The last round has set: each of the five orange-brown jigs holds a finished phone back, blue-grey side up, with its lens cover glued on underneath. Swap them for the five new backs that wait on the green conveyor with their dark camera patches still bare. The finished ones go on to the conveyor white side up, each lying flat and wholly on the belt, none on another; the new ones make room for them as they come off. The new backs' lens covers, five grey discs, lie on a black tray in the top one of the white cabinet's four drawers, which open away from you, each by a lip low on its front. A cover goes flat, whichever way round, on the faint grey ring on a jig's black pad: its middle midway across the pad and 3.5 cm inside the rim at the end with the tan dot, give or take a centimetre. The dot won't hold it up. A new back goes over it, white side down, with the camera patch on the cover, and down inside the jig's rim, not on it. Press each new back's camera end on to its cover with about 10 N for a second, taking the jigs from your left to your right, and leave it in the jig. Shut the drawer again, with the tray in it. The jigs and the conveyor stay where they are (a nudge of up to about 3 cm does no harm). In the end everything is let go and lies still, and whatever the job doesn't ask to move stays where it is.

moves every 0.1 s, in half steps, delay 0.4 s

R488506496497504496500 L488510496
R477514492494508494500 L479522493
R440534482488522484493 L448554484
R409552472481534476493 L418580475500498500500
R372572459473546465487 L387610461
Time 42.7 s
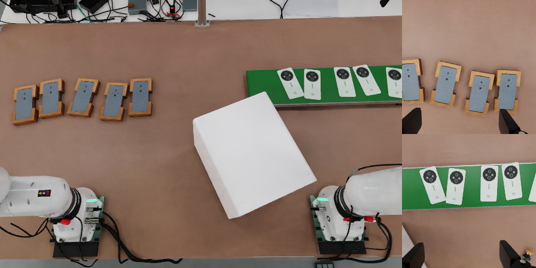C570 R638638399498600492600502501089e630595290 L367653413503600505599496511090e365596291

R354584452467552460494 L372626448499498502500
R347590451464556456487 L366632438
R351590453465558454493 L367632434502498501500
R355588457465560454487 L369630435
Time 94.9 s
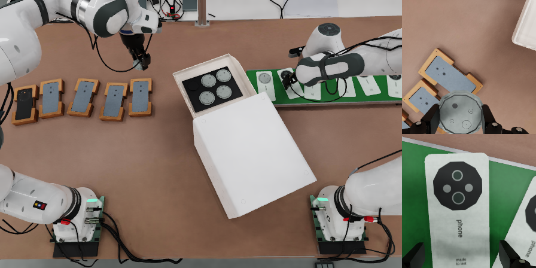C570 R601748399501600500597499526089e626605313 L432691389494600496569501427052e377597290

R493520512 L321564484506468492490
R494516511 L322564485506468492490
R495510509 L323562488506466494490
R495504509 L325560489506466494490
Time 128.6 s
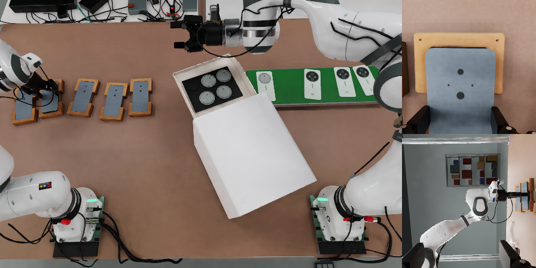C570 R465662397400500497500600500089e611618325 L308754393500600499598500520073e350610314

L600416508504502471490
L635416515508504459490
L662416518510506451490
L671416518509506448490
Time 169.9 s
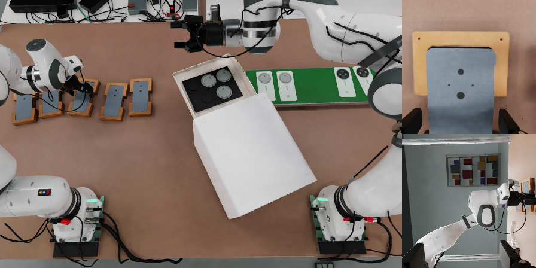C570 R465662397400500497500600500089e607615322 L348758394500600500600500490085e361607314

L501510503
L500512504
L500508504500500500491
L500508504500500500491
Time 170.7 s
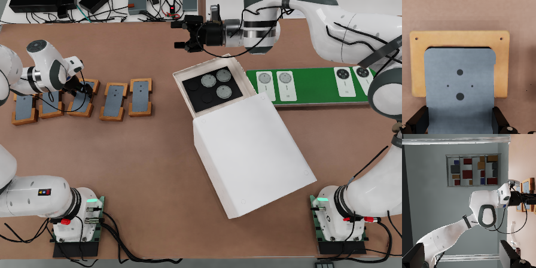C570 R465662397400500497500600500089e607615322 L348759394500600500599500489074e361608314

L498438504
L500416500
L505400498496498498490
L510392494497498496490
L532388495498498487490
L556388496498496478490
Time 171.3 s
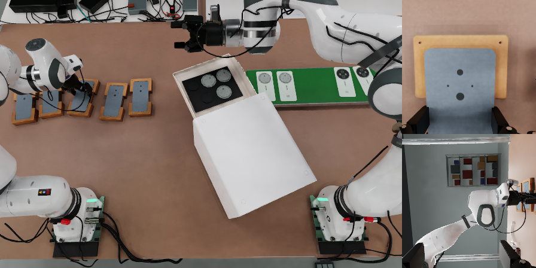C570 R465662397400500497500600500089e607615322 L348756395500600501599500489073e361607313

L598386500497496462490
L625384503497496451490
L647380508497496442490
L660378510498496436490
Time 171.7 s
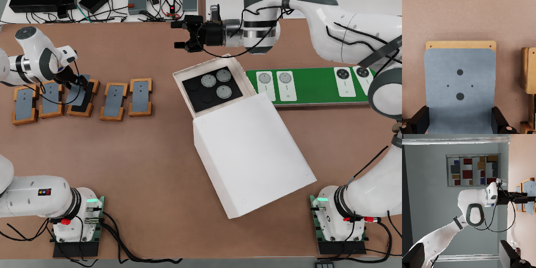C570 R465662397400500497500600500089e607615322 L349743395502600500599498489073e362602305

L667376514497496433490
L669374515497496433490
L671374516498496431490
L671372516498496431490
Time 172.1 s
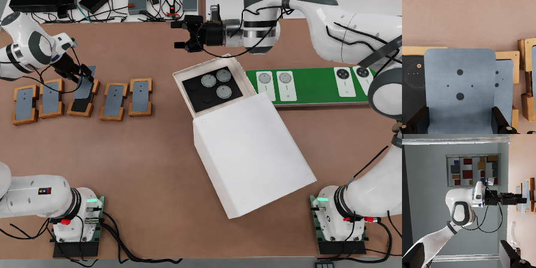C570 R465662397400500497500600500089e607615322 L367728396525597499596475491073e363598297

L671372516498496431490
L668370517498496431490
L670368517498496431490
L670368517499496429490
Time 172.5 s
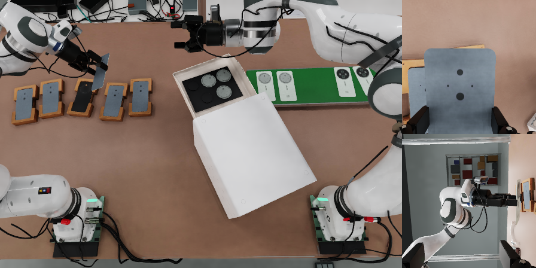C570 R465662397400500497500600500089e607615322 L391712398556583498583444495073e364597295

L669370519499496429490
L669372519499498429490
L667376523500498432490
L669378524499498434490
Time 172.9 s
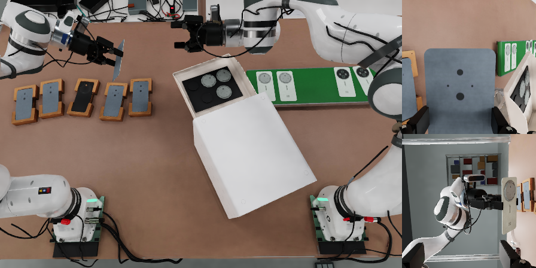C570 R465662397400500497500600500089e607615322 L416695400580560499560420498073e365597295

L660392524500498441490
L649404522499500447490
L627426520499500459490
L608440519501500469490
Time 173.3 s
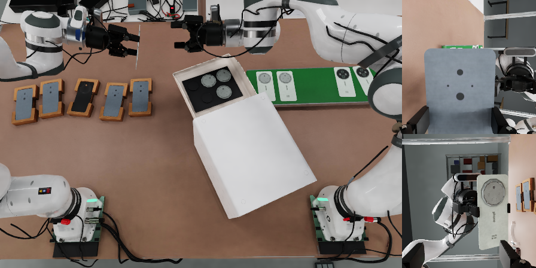C570 R465662397400500497500600500089e607615322 L440678402595530502530404500073e367598297

L577456516502500479490
L553466515503500486490
L533472515501498489490
L524476515502498492490
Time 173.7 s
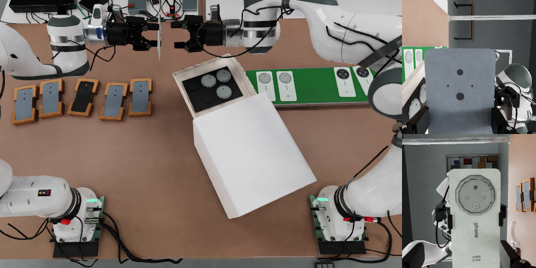C570 R465662397400500497500600500089e607615322 L461667403600508502508400501073e369600301

L519476515501498494490
L520478513501498494490
L521478511501498494490
L521478511501498494490
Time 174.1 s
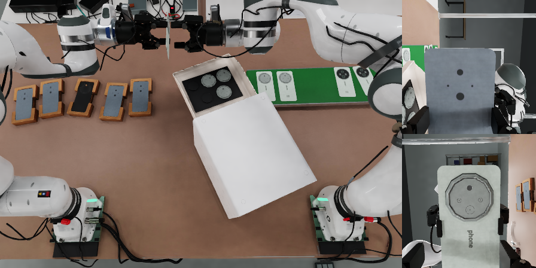C570 R465662397400500497500600500089e607615322 L467665404600503502503400501073e371601303

L520482509
L515490506
L509496505
L505500503
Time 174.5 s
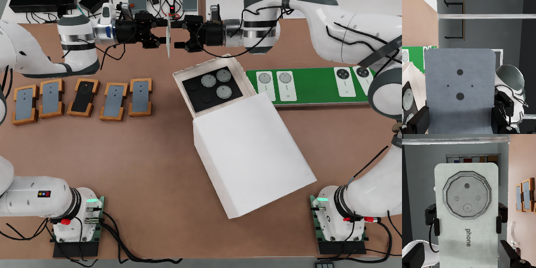C570 R465662397400500497500600500089e607615322 L467664404600502502502400501073e371601304

L503500504
L501500503
hold
hold
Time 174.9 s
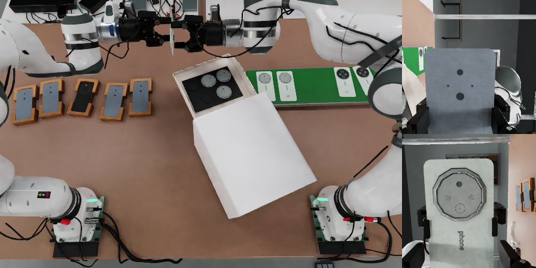C570 R465662397400500497500600500089e607615322 L471662405600500502500400501073e372602304

hold
hold
R498500499500500500476
R498500499500500500476
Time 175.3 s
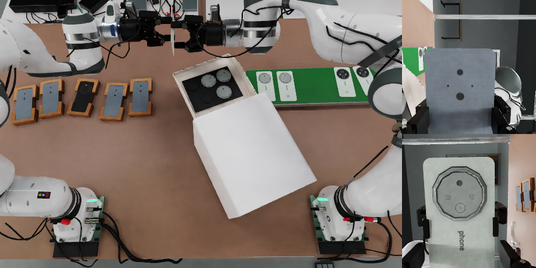C570 R465662397400500497500600500089e607615322 L471662405600500502500400501073e372602305

R497500501500500500477
R498500499500500500492
R498500499500500500492
R498500499500500500492
L499498497500500500517
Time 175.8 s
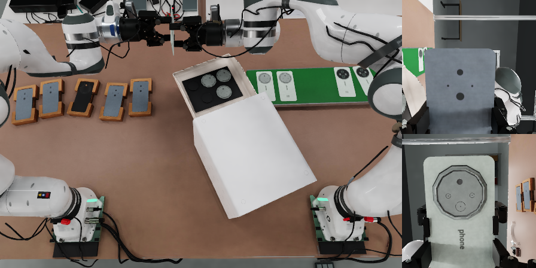C570 R465662397400500497500600500074e607615322 L471662406600500503500400500073e372602305

L499498497500500500517
R509500500 L499498497500500500517
R521502502499500497490 L499498497500500500505
R561508505500500491490 L503502495503504504500
R596512506500500482490 L506504492505506507500
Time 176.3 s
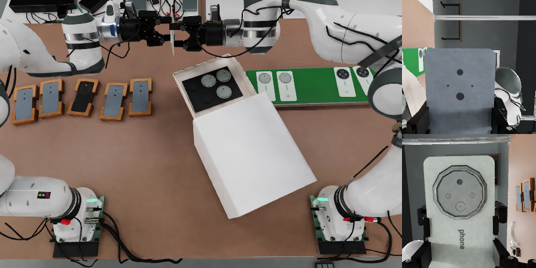C570 R465662397400500497500600500074e607615322 L471662406600500503500400500079e372602305

R648520504500498470490 L516510483513516523500
R684526495499496459490 L524520476520524535500
R708530488499496450490 L534526470528532549500
R718536482498498444490 L541530470531538557500
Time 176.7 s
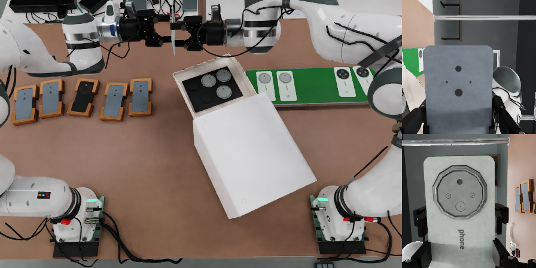C570 R467663399400501498501600500074e608615321 L471662405600500503500400500090e372602305

R717546475499498443490 L544532469534540563494
R714554473497498442490 L545534472535540566494
R707566469497500442490 L544536476536540564492
R701576471497500442490 L543540478536540564500
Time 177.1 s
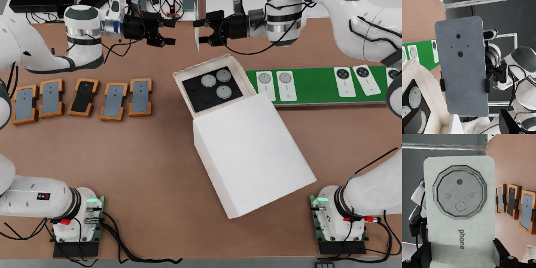C570 R490667404402518498518598501074e615608315 L475665401598517491515402487090e373602304

R694586467496500444490 L543544482536540564495
R691594465494500443490 L543544487536540564500
R685604462494500443490 L541544490538538565500
R681610462494500443490 L541542490538538565500
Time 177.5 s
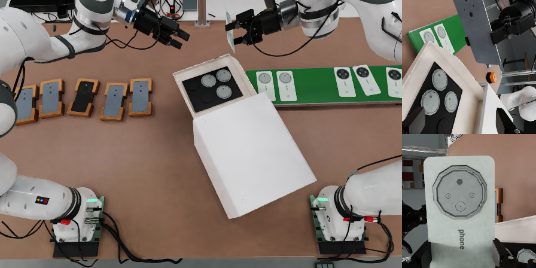C570 R520674405411545499545589503074e620600304 L482669393583550477540416462082e378602304

R677616460496500444490 L540540489536538564495
R676620462498502444490 L537538490536538564495
R674622463498504444490 L534540495535536562494
R674622461498504444490 L532542499535534562500
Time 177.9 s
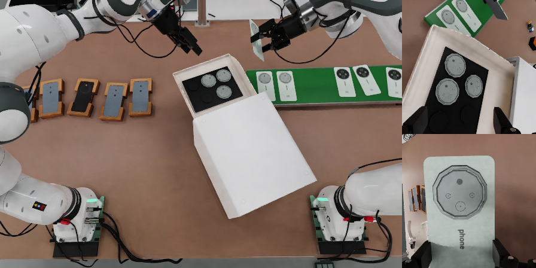C570 R546688405427568499568573503074e623598299 L489674387556579475552443437078e385605305

R674622461499504443490 L526550507531528553500
R674622463498502444490 L521556511526522545500
R670624466498502444490 L509568521519514533500
R668626469497502446490 L499578527515506524500
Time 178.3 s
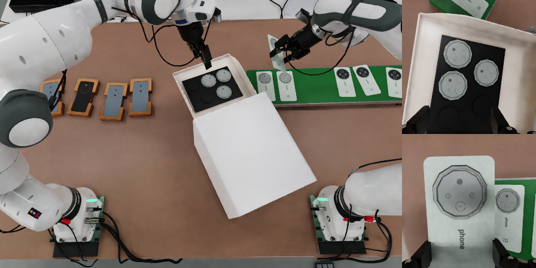C570 R571706404448585499585552504074e625597298 L496679381523596484548474416073e396610307

R650626473497502451490 L489584530510500515500
R633624475496502457490 L483586532507496508500
R598614477496502469490 L482580529506494506500
R570604478496502478490 L479572523506496506500
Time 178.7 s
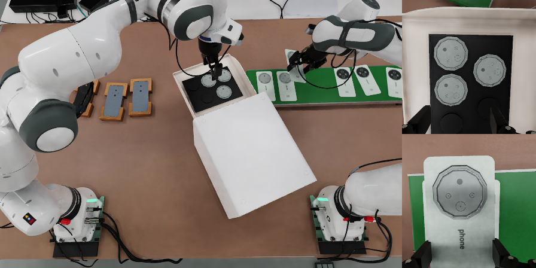C570 R596723401475597501597525504074e626598300 L502688377501600493539493408072e406616308

R543580480496502486490 L480548521506496506500
R525558482496502491490 L479530518506496506500
R517534482497502494490 L481514519507496504500
R514516482497500494490 L480506521507496504500
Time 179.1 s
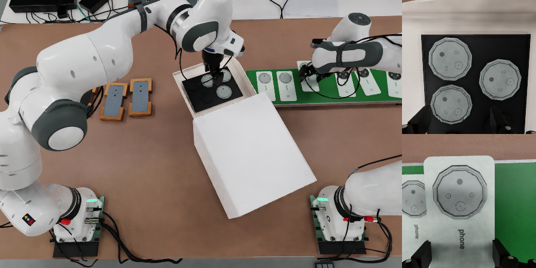C570 R614740400495600501600505503074e628601306 L503700379499600494538495407072e409620309

R513508484498500495490 L480506521507496504500
R515506485498500495490 L478504520506496506500
R516506483497502494490 L479506518506496506500
R517508482496502495490 L479506518506496506500
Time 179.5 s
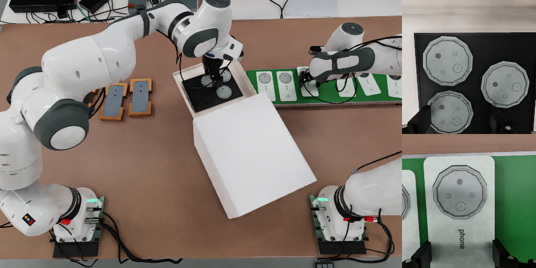C570 R617749399498600501600502503074e628604312 L503705379498600494538495407072e410620310

R513510480 L484508514504496505500
R509510482 L489508508
R505510487 L495506502
R504510493 L498506499
